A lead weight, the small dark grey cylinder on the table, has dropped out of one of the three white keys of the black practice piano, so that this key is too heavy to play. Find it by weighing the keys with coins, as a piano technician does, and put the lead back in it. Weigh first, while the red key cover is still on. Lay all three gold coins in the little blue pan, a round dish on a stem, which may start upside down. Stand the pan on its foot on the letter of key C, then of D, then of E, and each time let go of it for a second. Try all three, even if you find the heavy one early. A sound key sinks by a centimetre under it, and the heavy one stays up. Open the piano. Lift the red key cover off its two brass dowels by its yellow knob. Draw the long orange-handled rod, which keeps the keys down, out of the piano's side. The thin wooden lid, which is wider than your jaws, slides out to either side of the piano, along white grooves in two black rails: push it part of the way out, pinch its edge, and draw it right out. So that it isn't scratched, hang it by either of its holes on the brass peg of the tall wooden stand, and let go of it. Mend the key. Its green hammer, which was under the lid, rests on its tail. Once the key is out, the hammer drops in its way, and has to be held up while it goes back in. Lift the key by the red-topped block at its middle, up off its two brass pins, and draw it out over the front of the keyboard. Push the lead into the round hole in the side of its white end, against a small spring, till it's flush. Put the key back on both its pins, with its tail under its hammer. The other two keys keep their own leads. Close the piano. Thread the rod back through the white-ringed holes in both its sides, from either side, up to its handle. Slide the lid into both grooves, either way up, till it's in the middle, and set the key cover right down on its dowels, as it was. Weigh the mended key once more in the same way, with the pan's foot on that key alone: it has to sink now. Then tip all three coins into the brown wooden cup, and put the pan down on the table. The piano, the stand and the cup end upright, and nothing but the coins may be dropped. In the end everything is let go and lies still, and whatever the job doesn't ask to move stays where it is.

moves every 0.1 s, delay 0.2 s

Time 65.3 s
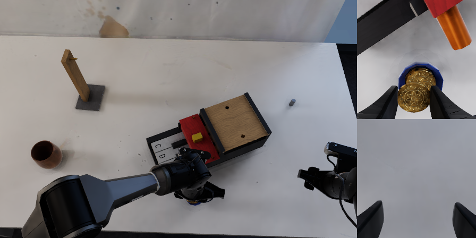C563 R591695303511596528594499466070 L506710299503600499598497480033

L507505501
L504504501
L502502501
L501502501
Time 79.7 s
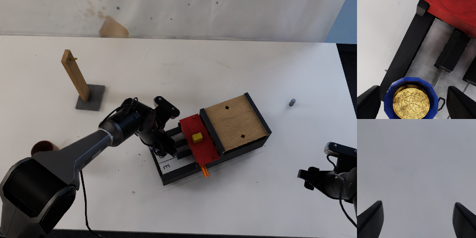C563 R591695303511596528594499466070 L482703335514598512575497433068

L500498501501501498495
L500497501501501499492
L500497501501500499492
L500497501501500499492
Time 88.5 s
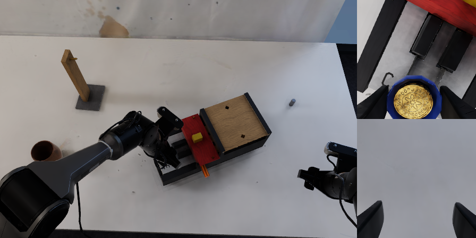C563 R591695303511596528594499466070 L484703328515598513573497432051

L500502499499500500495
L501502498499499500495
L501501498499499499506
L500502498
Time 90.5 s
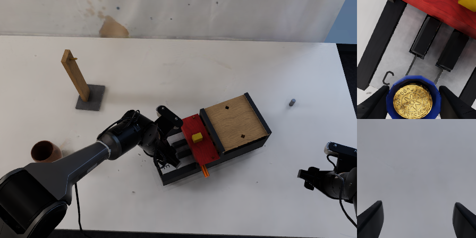C563 R591695303511596528594499466070 L485700327516598513574496433050

L506497488499500504500
L504498491499500504500
L504499493499500504500
L504500493499501504500
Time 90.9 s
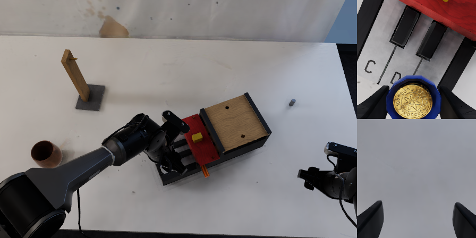C563 R591695303511596528594499466070 L487698321512599510574497433050

L503500494499501503500
L501504496
L500507498
L500507499
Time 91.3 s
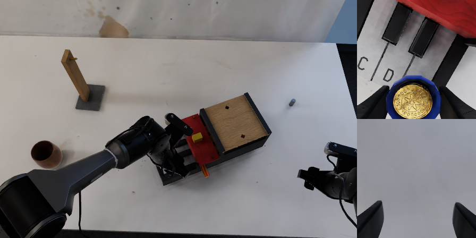C563 R591695303511596528594499466070 L489698319511599510574498433050

L500508499
L499510499
L499510499
L499508500
L500507500500501502519
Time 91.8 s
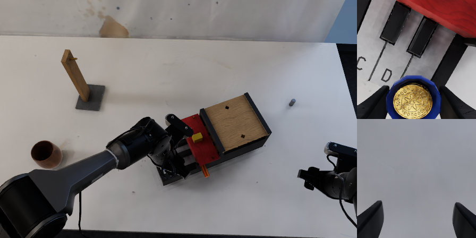C563 R591695303511596528594499466070 L489699319511599509574498433050

L499506500500501502519
L500506500500501502511
L499506499
L499506499
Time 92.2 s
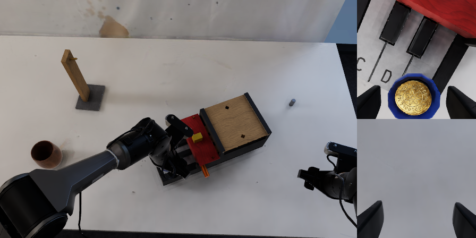C563 R591695303511596528594499466070 L489699319511599510574499433068

L499506499
L499506499
L499505499
L499505500
L499503500
L500503500
L500502500
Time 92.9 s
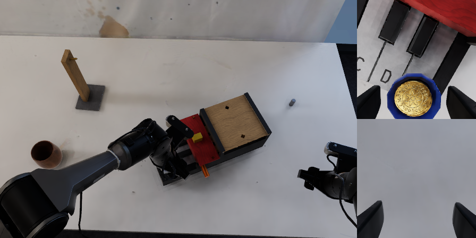C563 R591695303511596528594499466070 L489700319510599510574499432068

L500502500
hold
hold
hold
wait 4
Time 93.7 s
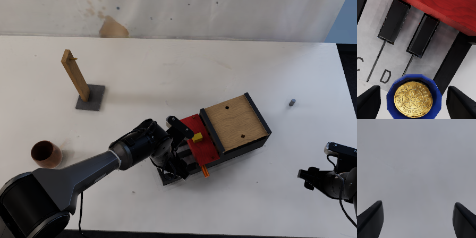C563 R591695303511596528594499466070 L489701319509599509574500432068

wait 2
L501500501500500501500
L501500500500500501495
L501500500500500501495
L501498501500500500492
L501498501500500500492
L501498501499500500492
L500498500499500500492
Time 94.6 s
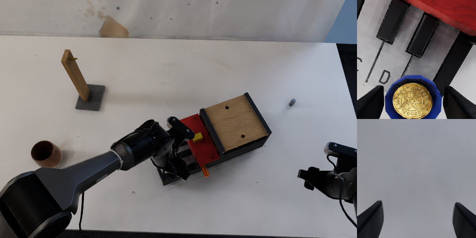C563 R591695303511596528594499466070 L489701319508599510573500432059

L500498500499500500492
L499498500500500500492
L499498500500500500492
L499498500499500500495
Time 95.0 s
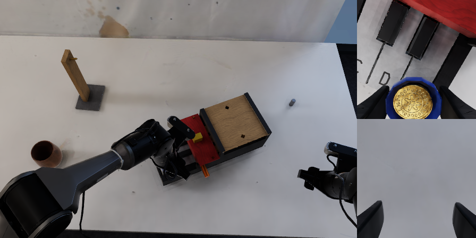C563 R591695303511596528594499466070 L489701319508599510573500432050

L499498499499500500495
L499498499499500500506
hold
hold
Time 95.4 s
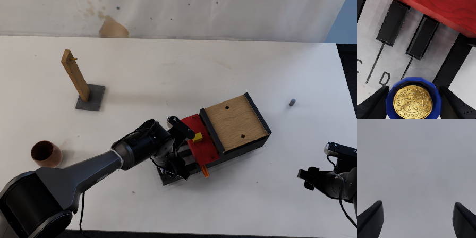C563 R591695303511596528594499466070 L489701319508599510573500432050

hold
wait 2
L490487501500498500500
L481476502500496500500
L469483505501493499500
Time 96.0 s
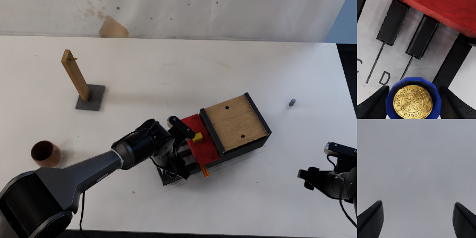C563 R591695303511596528594499466070 L489701319508599509573501432050

L463495507501492499500
L459507506501491499500
L473508504501494499500
L478514505501494499500
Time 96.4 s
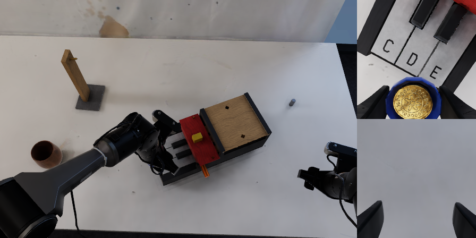C563 R591695303511596528594499466070 L479697321506599509578501438050

L480518507502494498500
L479521507502494498500
L481519507502494498500
L488513505501496499500
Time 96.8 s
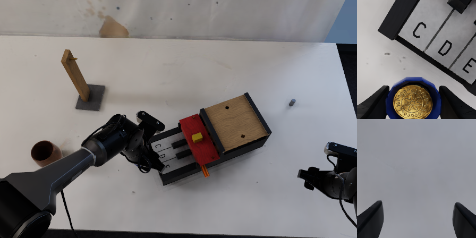C563 R591695303511596528594499466070 L470702322505599509583501444050

L491512504501497499500
L491513503
L491514502500497499500
L493513502
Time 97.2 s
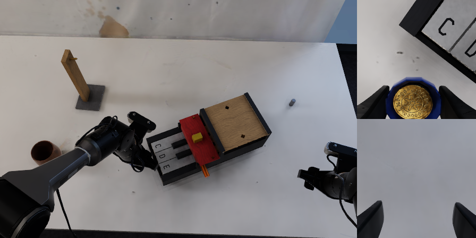C563 R591695303511596528594499466070 L465705324505599511585501447050

L494512502
L494511501500498500500
L494511501
L494510501500498500500
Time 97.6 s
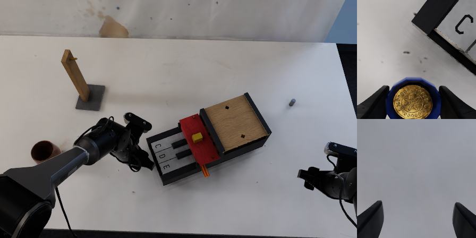C563 R591695303511596528594499466070 L463708325506599511586501449050

L496508501
L497506500
L499505499
L499505499
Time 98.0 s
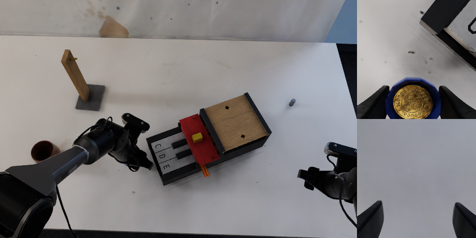C563 R591695303511596528594499466070 L462710326505599511587501450050

L499504499
L499504499
L499504499
L499504499
L499504499
L499504499
L499503500
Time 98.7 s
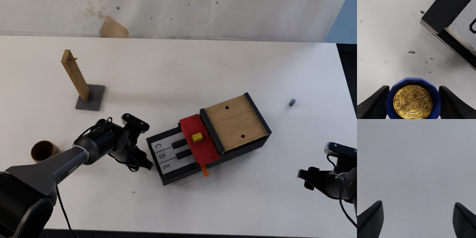C563 R591695303511596528594499466070 L461710326505599511587501450050

hold
hold
hold
hold
